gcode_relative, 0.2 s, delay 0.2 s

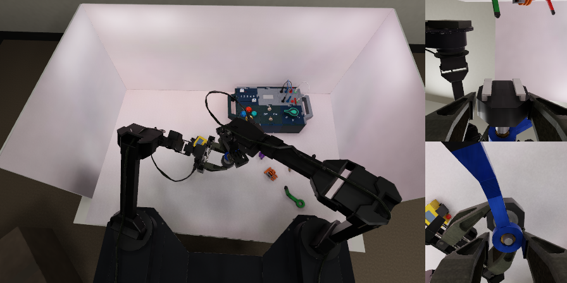R 263 -6 199, -3 2 -100, -88 -47 2, 33. L 264 -2 141, -28 -96 -1, 96 -28 -1, 51. Camera -13 37 922, 42 2 -91, 4 -100 -1

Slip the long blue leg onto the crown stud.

T1 G91 G1 X-0.5 Y0.0 Z-12.3 A0.0 B0.0 C0.0 S21.6
T2 G91 G1 X0.0 Y0.0 Z0.0 A0.0 B0.0 C0.0 S40.2
